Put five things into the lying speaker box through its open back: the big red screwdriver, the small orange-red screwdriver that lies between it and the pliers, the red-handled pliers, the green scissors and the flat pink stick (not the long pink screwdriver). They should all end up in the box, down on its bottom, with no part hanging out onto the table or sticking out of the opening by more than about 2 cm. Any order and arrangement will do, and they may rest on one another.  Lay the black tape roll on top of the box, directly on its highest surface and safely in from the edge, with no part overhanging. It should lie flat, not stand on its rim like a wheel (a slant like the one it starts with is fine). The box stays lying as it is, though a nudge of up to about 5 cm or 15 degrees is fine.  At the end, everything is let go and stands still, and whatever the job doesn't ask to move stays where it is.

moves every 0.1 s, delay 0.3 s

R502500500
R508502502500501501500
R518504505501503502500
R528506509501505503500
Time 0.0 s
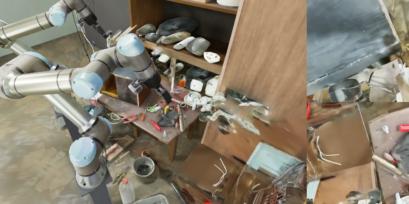C541 R513634413540588524447501585088 L420630572542587526446501584088

R537509514501507504500
R544514521501508505500
R551521529502510505500
R555527538502511505500
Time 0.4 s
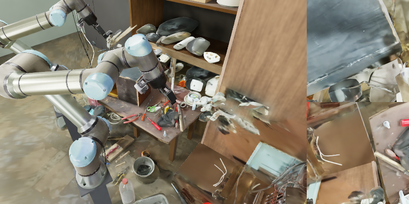C541 R522636416538590523452498587088 L420630572542587526446501584088

R557535549501512505500
R556542559501512505500
R552550569501513504500
R546557578502513502500
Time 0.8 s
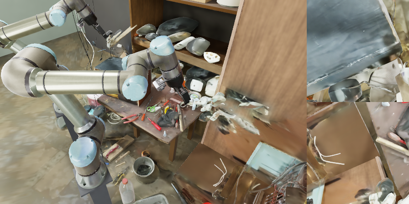C541 R541645428535591520464493593088 L420630572542587526446501584088

R538564586502513501500
R529569589502513501500
R518571590502513501500
R508572588502512500500
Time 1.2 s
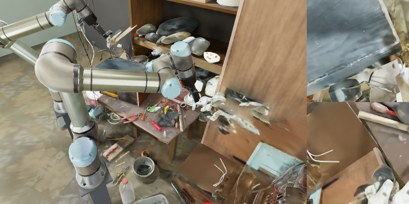C541 R559665455535592516480490597088 L420630572542587526446501584088

R499570583503511499500
R493566575503510499500
R488559565503509499500
R487549553502507499500
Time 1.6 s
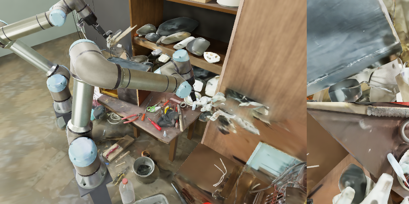C541 R564691486537592513495488599088 L420630572542587526446501584088

R488537539502505499500
R492523523501503499500
R496510510
R500502503
